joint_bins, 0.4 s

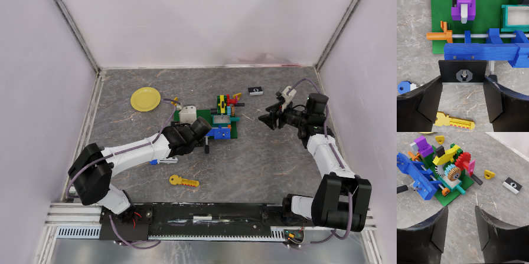R joints -8 73 44 -1 -54 -25, 345 -220 187, 61 73 -30, 77 -64 -1, 46. L joints -53 89 60 -30 -36 -44, 278 70 115, 72 1 -70, 3 -100 1, 65. Camera -160 0 962, 48 4 -88, 2 -100 -3

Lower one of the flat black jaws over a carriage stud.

128 128 128 128 128 128 135 129 128 126 130 128 129 71
